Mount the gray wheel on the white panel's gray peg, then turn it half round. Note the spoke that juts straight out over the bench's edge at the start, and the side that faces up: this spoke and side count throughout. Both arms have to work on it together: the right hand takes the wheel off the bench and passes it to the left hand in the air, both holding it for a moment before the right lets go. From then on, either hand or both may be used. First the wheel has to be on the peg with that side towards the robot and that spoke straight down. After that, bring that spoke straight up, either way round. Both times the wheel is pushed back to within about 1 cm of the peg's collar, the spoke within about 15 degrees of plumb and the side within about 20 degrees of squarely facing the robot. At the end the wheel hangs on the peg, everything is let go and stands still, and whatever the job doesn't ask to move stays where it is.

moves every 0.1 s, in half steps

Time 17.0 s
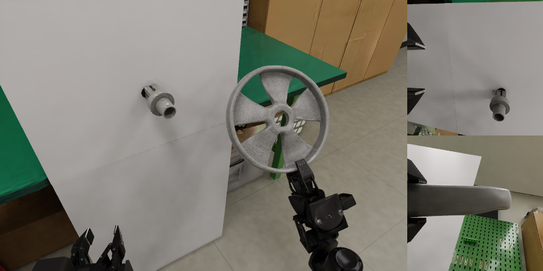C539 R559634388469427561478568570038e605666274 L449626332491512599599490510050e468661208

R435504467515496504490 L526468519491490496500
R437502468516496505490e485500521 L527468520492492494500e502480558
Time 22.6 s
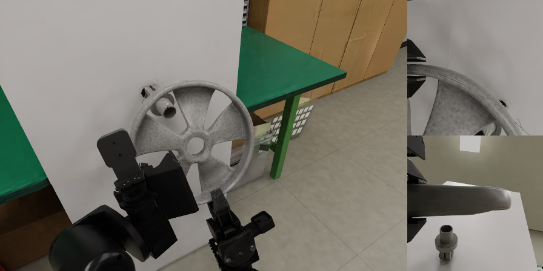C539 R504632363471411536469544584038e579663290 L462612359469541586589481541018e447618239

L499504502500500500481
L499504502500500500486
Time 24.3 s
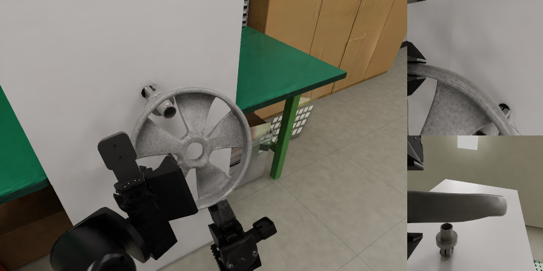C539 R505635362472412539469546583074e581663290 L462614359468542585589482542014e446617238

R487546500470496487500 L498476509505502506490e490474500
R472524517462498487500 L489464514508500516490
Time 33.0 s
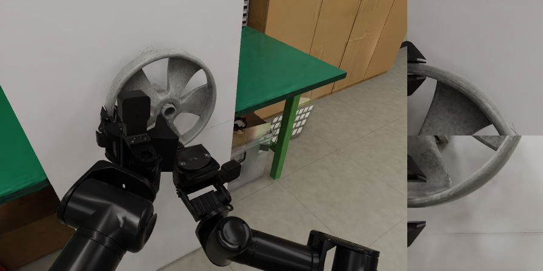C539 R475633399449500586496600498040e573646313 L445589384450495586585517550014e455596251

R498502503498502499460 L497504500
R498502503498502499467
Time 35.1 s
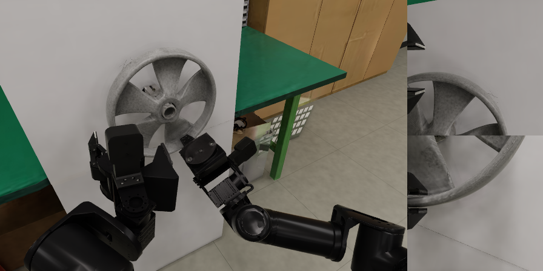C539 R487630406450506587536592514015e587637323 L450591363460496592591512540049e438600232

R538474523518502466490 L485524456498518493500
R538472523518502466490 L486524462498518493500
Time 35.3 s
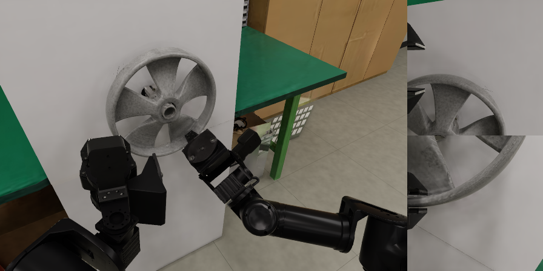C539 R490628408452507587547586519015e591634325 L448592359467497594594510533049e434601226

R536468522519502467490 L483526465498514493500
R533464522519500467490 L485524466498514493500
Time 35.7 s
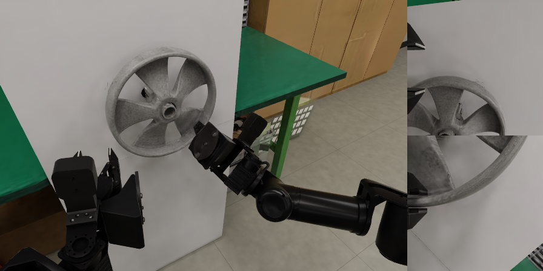C539 R496623412453507588565571529015e598627329 L446594353476498597597507524049e430603217

R529456519520502470490 L489520474496510495500
R527454517521500468490 L489520477498510496500
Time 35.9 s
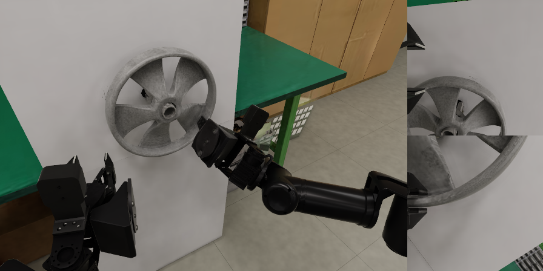C539 R499619414454506589574558534015e602622330 L444595350481499598598505519049e429603212

R525450516521500468490 L491518481498510496500e494518471
R522450514521500468490e521470505 L489520482497508498500
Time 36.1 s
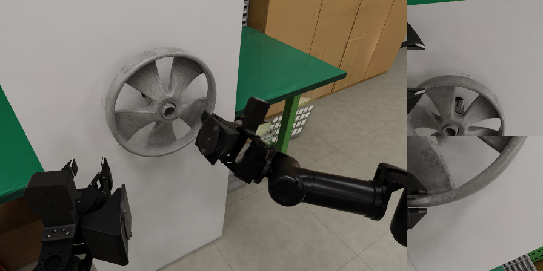C539 R502614415455505589580545538015e604618331 L444596348484499599599504516049e428604210

R519448511521500468490e518472506 L491518481498508496500
R517446510521502471490 L490518483498506496500
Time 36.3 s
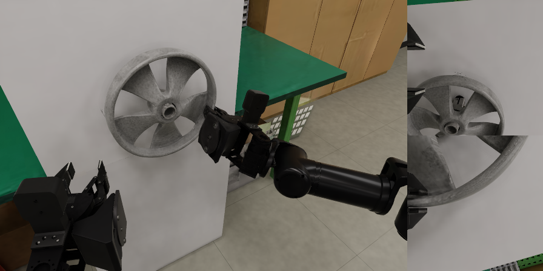C539 R503610416455504589585532541015e606615332 L443596347487499599599503513049e427605207

R513444510521502471490 L492518484497506498500
R510444507520500470490 L494518485497506498500
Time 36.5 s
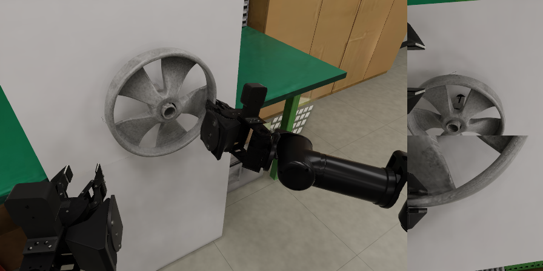C539 R504607417456503590587523543015e607613332 L442597345489499599599502511049e427605205

R506442505520500470490 L495516486497506498500
R505442504520500470490 L496516489497506498500
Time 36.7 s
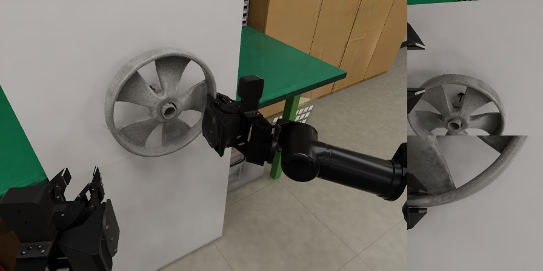C539 R505601417456502590589506544015e608608333 L442597344492499600600502508049e427605203

R500442500520500470490 L496516489
R498440499523500469490 L494516491497502498500
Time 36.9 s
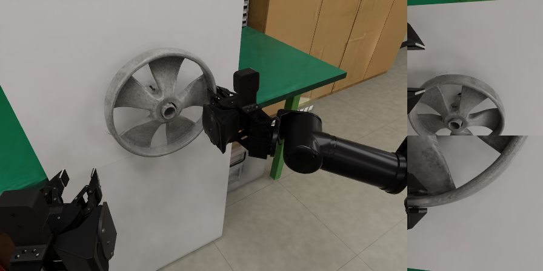C539 R505596417456501590589492544015e608604334 L441598343492499600600501508049e427605202

R495442496523500469490 L499516492497504498500
R492444494520500470490 L496514492
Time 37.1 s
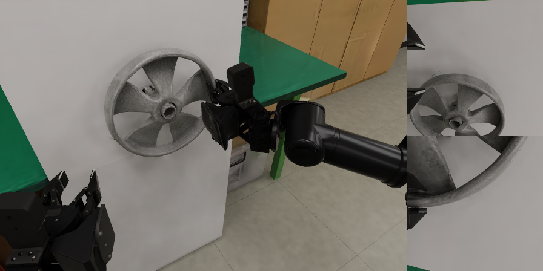C539 R504591417456499590587478543015e607601334 L441598342494499600600501506049e426605201

R489444492520500470490 L498514496
R484444491521500471490 L501512498
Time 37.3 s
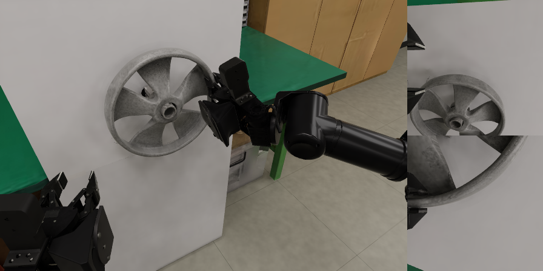C539 R503586416456498590584465541015e606598335 L440598342494499600600501506049e426606201

R481446489523500469490 L501512498
R478448486521500468490 L501512498
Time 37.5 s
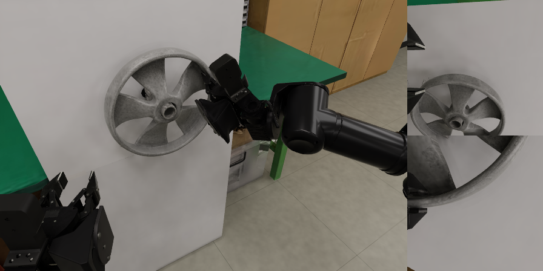C539 R501582415455497589579452538015e604595335 L440598342494499600600501506049e426606201

R476450485520500470490 L501512498
R475452484520500470490 L501512498
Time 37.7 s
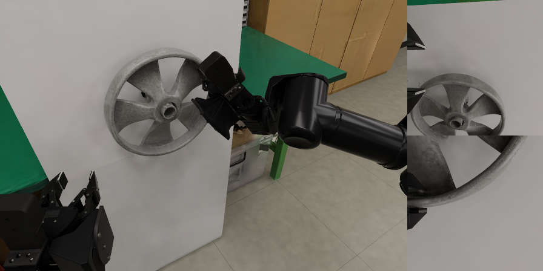C539 R499578414455496589573440534015e602591336 L440598342494499600600500506049e426606201

R471456481521498468490 L501512498
R468458479521498468490e470476503 L500510500
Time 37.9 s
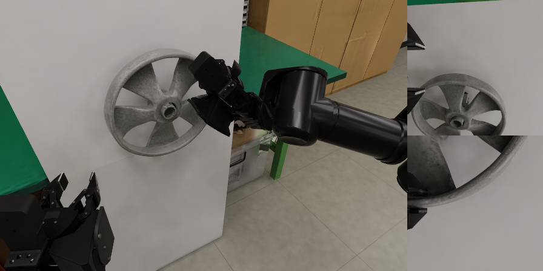C539 R496574412454495589564429530015e599588336 L441599342494500600600500506049e426606201

R467460478521500471490e466476502 L500508500
R465464477520500470490 L500506500
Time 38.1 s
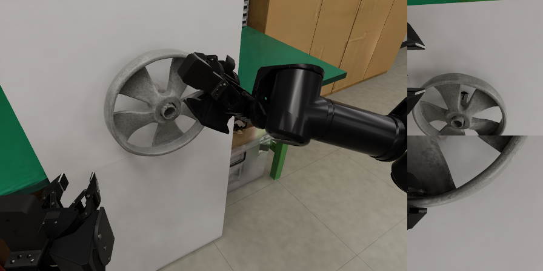C539 R493571410453494588556421524015e596586336 L441599342494500600600500506049e426606201

R463466475521500468490 L500504500
R463466475523500469490 L500504500
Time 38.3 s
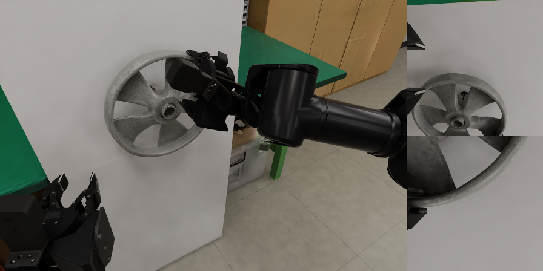C539 R489568408453494588546413518015e592582336 L441599342494500600600500506049e426606201

R461470476523498469490
R460474473521498468490
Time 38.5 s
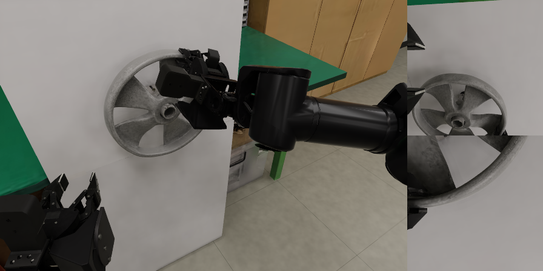C539 R486566406451493587535407512014e589578335 L441599342494500600600500506049e426606201

R460478473521500468490
R462482474520500473490
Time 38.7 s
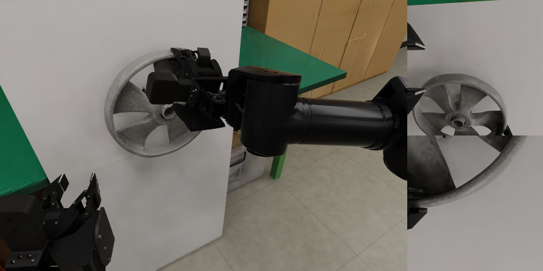C539 R482565404451493587524403506014e586574334 L441599342494500600600500506049e426606201

R473486483513500482490
R476490485511498486490
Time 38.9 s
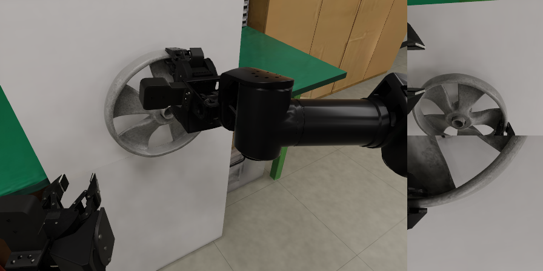C539 R480564402450492587518402502014e584572334 L441599342494500600600500506049e426606201

R476490485511498486490
R478492486511500486490
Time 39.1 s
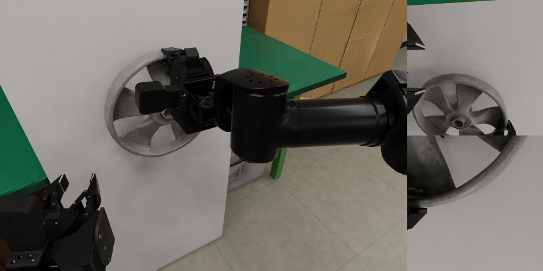C539 R478564401450492586514401500014e583570333 L441599342494500600600500506049e426606201

R481492486508500489490
R482492487507498490490
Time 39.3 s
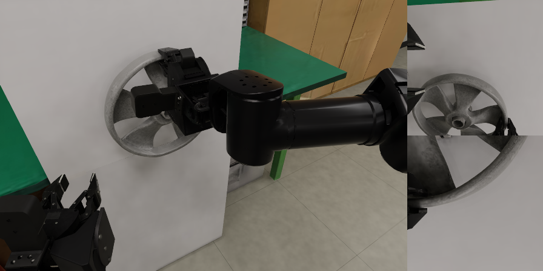C539 R476564400450493586509400496015e581569332 L441599342494500600600500506049e426606201

R487494490506498495490
R487494490506498495490
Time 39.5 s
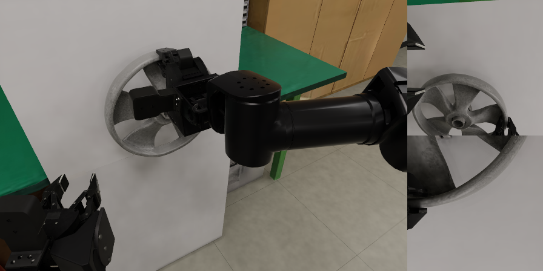C539 R476564400449492586507400495014e581568332 L441599342494500600600500506049e426606201

R486494489507498490490
R486494489506498492490
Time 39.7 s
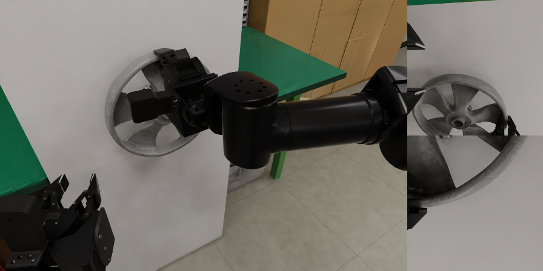C539 R474564399449492586503400493014e580567332 L441599342494500600600500506049e426606201

R490494493e493502500
R494494495
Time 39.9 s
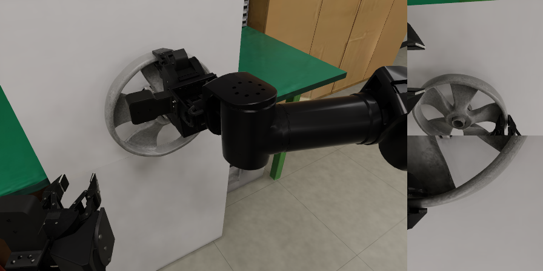C539 R474564399449493586502400493014e579567332 L441599342494500600600500506049e426606201

R495494496
R495494496
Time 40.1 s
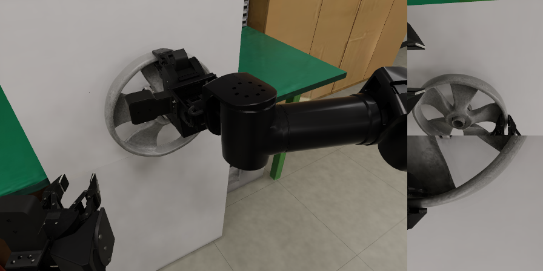C539 R474564399449493586502400493014e579567332 L441599342494500600600500506049e426606201

R495494496
R495494496
R495494496
R495494496
R496494495503500500535
R496494495503500500535
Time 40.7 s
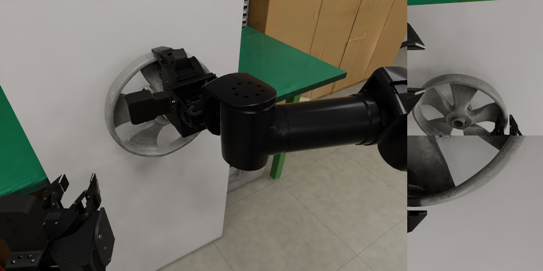C539 R474563398449492585502400492030e579567332 L441599342494500600600500506049e426606201

R498496496502500501527
R500500500500500500509
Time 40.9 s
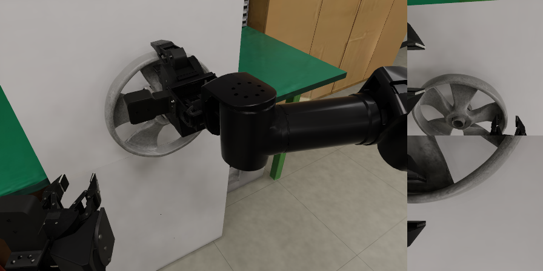C539 R473563398449491585502400491047e579567331 L441599342494500600600500506049e426606201

R506504489
R514504478497500498500
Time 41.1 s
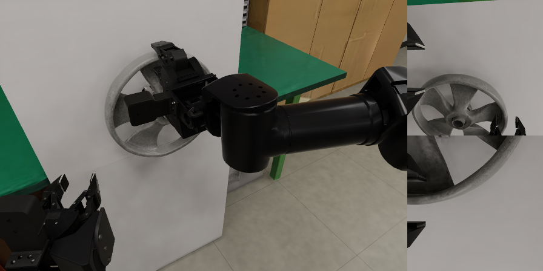C539 R474563397449492585502400491047e579567332 L441599342494500600600500506049e426606201

R522500464495500496500
R527496457494500498500
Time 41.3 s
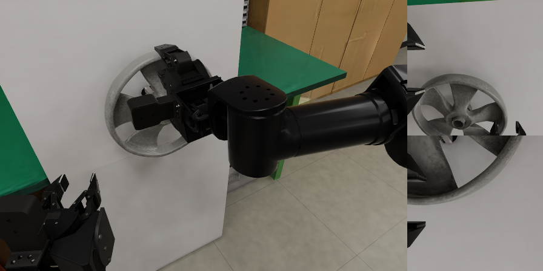C539 R476564394449494586501400493048e581566331 L441599342494500600600500506049e426606201

R516496472
R513498475
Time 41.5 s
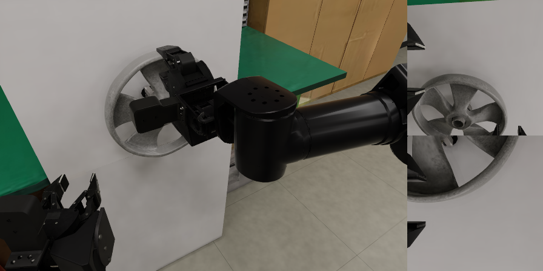C539 R478563390448495586501400495048e584565331 L441599342494500600600500506049e426606201

R519502474497500498500
R516500472
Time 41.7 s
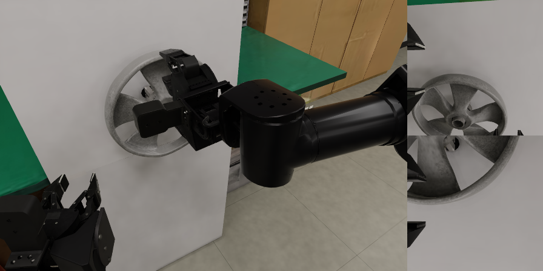C539 R480564387448497585500400496048e585564331 L441599342494500600600500506049e426606201

R512496484498500499500
R510500487
